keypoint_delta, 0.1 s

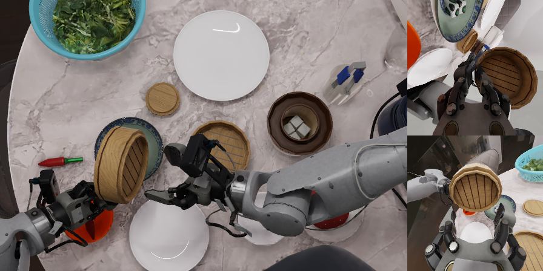R -88 929 141, -95 19 24, 30 40 87, 92. L -178 1002 126, 75 41 53, -1 -78 63, 5. Camera 1153, 0 98 22, 100 0 0

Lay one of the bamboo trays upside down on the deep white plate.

R492501502500499495502503503 L500500500500504497500496503
